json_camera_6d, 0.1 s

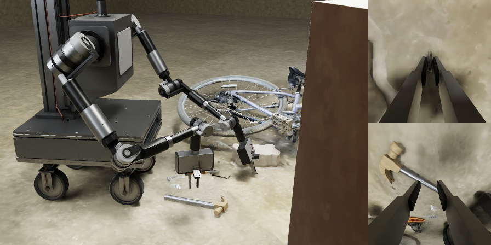R 41 267 1719, -2 90 44, -97 9 -22, 26. L 359 250 2064, 39 90 20, -29 33 -90, 9. Camera 970, 0 -94 -34
{"right": {"position": [0.041, 0.267, 1.719], "rotation": [0.241, 0.431, -0.870, -0.970, 0.089, -0.224], "gripper": 0.026}, "left": {"position": [0.359, 0.250, 2.064], "rotation": [0.876, -0.290, -0.386, -0.288, 0.327, -0.900], "gripper": 0.009}}

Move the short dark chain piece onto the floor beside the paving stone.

{"right": {"position": [0.041, 0.269, 1.716], "rotation": [0.232, 0.430, -0.872, -0.972, 0.081, -0.219], "gripper": 0.027}, "left": {"position": [0.359, 0.262, 2.068], "rotation": [0.873, -0.293, -0.389, -0.293, 0.322, -0.900], "gripper": 0.000}}
